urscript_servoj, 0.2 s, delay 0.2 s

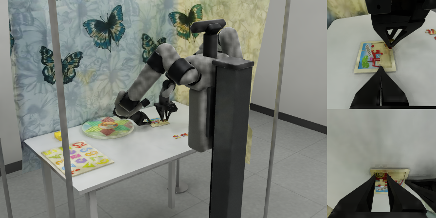R joints -70 30 -91 -76 -33 -31 -48, 419 -114 33, -1 -1 -100, 19 98 -1, 27. L joints -31 20 -47 -64 6 -14 -62, 461 -41 16, -14 -82 -55, -98 21 -6, 0. Camera -1113 1165 818, 72 -60 -34, -64 -77 0
servoj([-1.2183, 0.5252, -1.5943, -1.3184, -0.5847, -0.5339, -0.8371]) # right
rq_move(177) # right
servoj([-0.5431, 0.3430, -0.8187, -1.1133, 0.1121, -0.2444, -1.0817]) # left
rq_move(255) # left

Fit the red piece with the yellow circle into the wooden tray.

servoj([-1.1797, 0.4711, -1.5362, -1.1754, -0.6486, -0.6278, -0.7984]) # right
rq_move(193) # right
servoj([-0.5290, 0.3564, -0.8403, -1.1068, 0.1031, -0.2223, -1.0744]) # left
